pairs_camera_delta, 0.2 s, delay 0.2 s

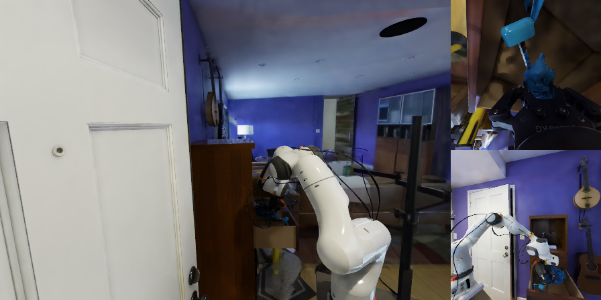R 322 455 1280, -16 92 37, -92 0 -39, 53. Camera 108, -4 -99 -14

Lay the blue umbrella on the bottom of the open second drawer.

position x=-31 y=+45 z=+22 rotation rx=+5.5 ry=-10.2 rz=-0.6 grip=-41
